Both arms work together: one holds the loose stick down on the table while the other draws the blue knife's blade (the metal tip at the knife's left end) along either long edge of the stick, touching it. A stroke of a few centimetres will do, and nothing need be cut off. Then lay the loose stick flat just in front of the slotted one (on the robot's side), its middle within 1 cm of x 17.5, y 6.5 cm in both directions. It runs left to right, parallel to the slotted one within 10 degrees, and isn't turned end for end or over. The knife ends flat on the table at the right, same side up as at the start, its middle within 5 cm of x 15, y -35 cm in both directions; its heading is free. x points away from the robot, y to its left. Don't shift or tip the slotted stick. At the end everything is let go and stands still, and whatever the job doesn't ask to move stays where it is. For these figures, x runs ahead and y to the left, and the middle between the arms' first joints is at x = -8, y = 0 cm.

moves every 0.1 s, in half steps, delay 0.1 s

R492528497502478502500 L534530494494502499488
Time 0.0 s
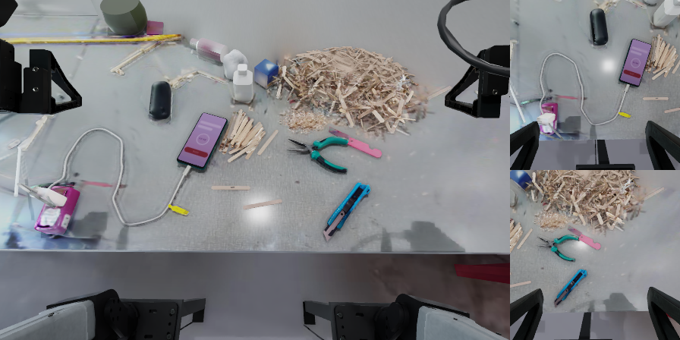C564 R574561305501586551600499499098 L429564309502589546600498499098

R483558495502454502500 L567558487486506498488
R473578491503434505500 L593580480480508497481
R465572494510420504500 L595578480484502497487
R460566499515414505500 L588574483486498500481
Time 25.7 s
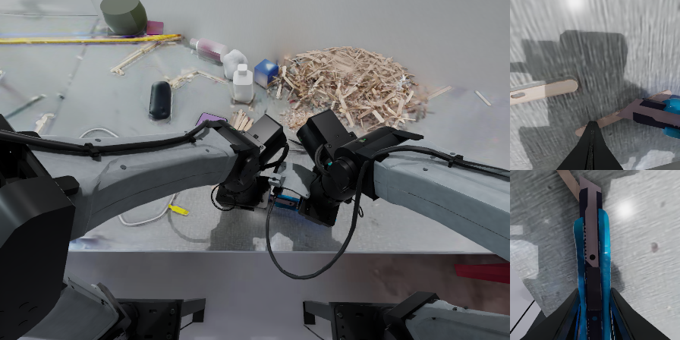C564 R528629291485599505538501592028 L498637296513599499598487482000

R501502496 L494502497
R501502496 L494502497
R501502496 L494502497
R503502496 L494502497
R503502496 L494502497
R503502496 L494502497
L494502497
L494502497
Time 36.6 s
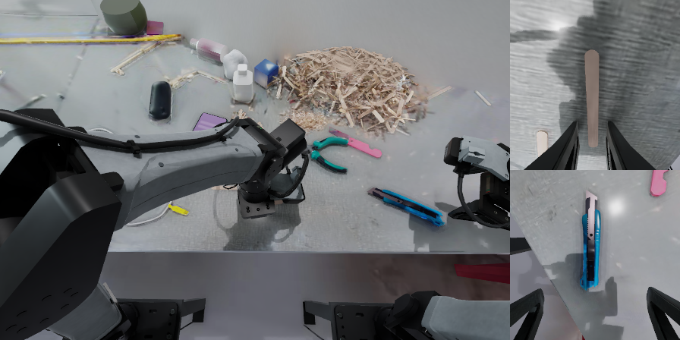C564 R596611292476597509542502591097 L501637294501600499517499401027

L496512499
L496512499
L496512499
L496512499497498504484
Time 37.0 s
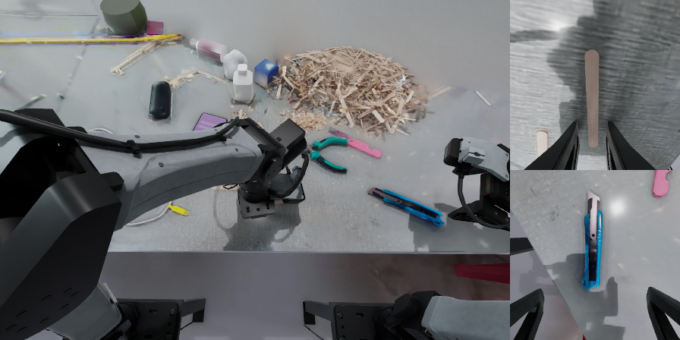C564 R596611292476597509542502591097 L501637294501600499517499401028

L496512499497498504484
L496512497497500504492
L496512497
L496512497
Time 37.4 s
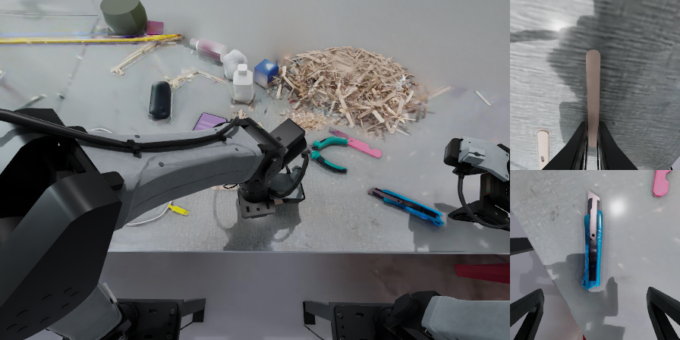C564 R596611292476597509542502591097 L501637295501600500517499401012

L496512497
L496512497497500504488
L496512497497500504488
L496512497497500504493
L496512497497500504493
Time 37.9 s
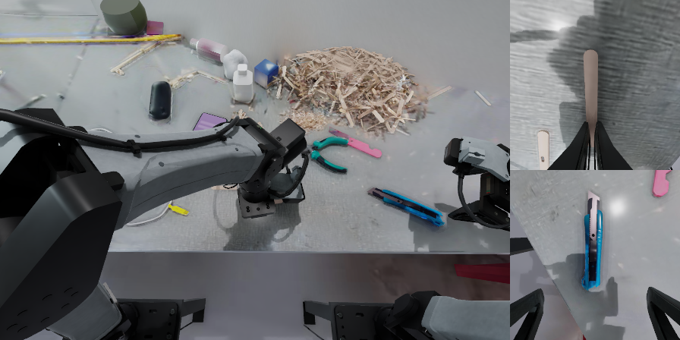C564 R596611291476597509542502591097 L501637295501600500517499401008

L496512497497500504493
L496512497
L496512497
L496494497
L496476497
L484460499497502504493
L475446504500506502493
L451452514500516500493
L434454519502524498493
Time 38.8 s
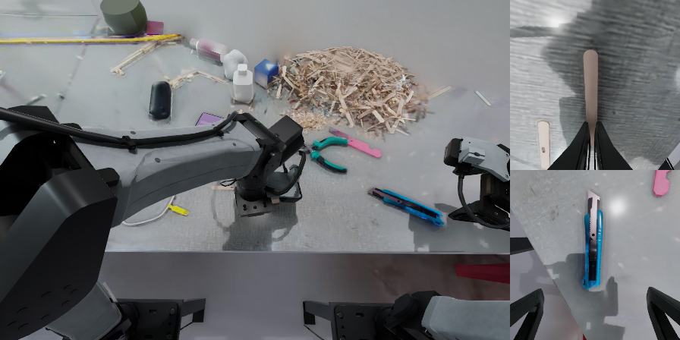C564 R596611291476597509542502591097 L497635295498600497516497401008

L423464521503530496493
L416476514502536498493
L438492507500532498493
L460502507502528498493
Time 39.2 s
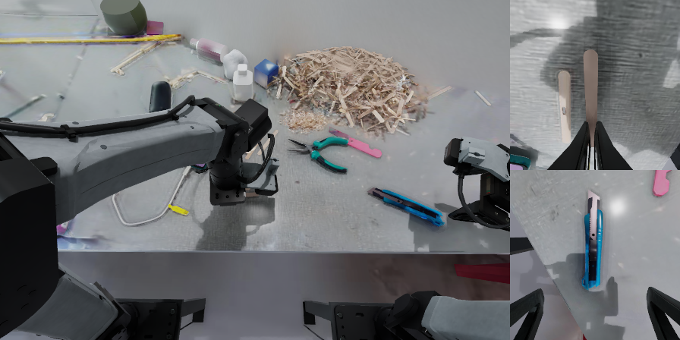C564 R596611291476597509542502591097 L483633299498600496506497400008

L486508508505520497493
L499510508507514495493
L503504507507508495493
L505498507505506497493
